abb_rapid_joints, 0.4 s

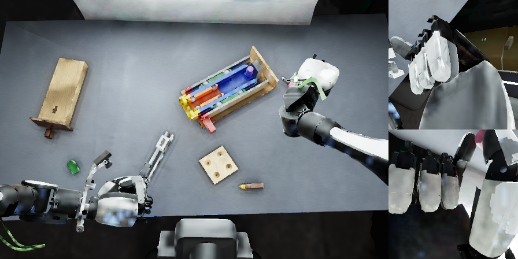R joints -41 -81 87 98 63 -123, 534 -274 13, 40 29 -87, -73 67 -11, 13, tips 39 91 67, 40 52 73, 25 72 4, 39 72 -9, 55 69 -26. L joints 78 -50 51 56 -61 110, 263 167 57, 25 -11 -96, -43 -91 -1, 10, tips 31 -87 66, 31 -52 66, 17 -69 6, 32 -69 -7, 46 -70 -20. Camera 155 8 867, 29 2 -96, 0 -100 -2
T_ROB_R: MoveAbsJ [-41.0,-80.8,87.2,97.6,63.1,-122.6], vmax, fine, tool0;
T_ROB_R: g_MoveTo 13.3;
T_ROB_R: Set_thumb [38.7,90.6,67.0];
T_ROB_R: Set_index [40.1,52.5,73.2];
T_ROB_R: Set_middle [25.0,72.3,4.1];
T_ROB_R: Set_ring [39.5,72.3,-8.6];
T_ROB_R: Set_little [54.5,68.8,-25.6];
T_ROB_L: MoveAbsJ [78.2,-49.9,51.2,56.2,-60.8,110.2], vmax, fine, tool0;
T_ROB_L: g_MoveTo 10.1;
T_ROB_L: Set_thumb [31.3,-86.5,66.1];
T_ROB_L: Set_index [30.6,-51.8,66.1];
T_ROB_L: Set_middle [17.5,-68.8,5.9];
T_ROB_L: Set_ring [31.6,-69.0,-7.4];
T_ROB_L: Set_little [45.9,-69.7,-20.4];

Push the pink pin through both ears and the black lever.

T_ROB_R: MoveAbsJ [-39.8,-79.6,85.8,97.9,63.4,-123.8], vmax, fine, tool0;
T_ROB_R: g_MoveTo 0.0;
T_ROB_L: g_MoveTo 0.0;
T_ROB_L: Set_thumb [31.3,-86.6,66.2];
T_ROB_L: Set_index [30.6,-51.7,66.2];
